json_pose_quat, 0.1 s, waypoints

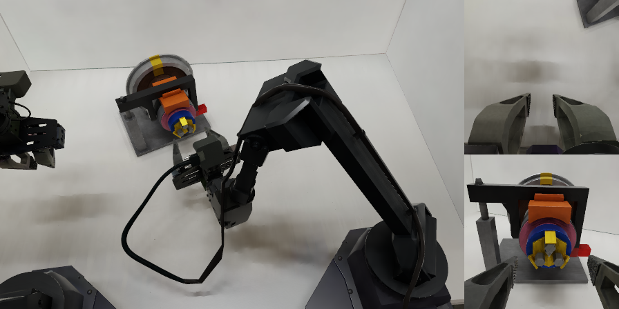R 334 25 127, 96 29 -2, 29 -96 0, 67. L 258 298 206, 16 1 -99, -2 -100 -1, 27. Camera -119 -3 715, 56 -8 -83, -15 -99 -1
{"right": {"position": [0.334, 0.025, 0.127], "rotation": [0.103, -0.706, -0.107, -0.692], "gripper": 0.067}, "left": {"position": [0.258, 0.298, 0.206], "rotation": [0.004, -0.997, 0.011, -0.079], "gripper": 0.027}}

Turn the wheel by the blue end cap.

{"right": {"position": [0.332, 0.028, 0.112], "rotation": [0.107, -0.703, -0.114, -0.694], "gripper": 0.068}, "left": {"position": [0.258, 0.297, 0.206], "rotation": [0.001, -0.997, 0.008, -0.082], "gripper": 0.028}}
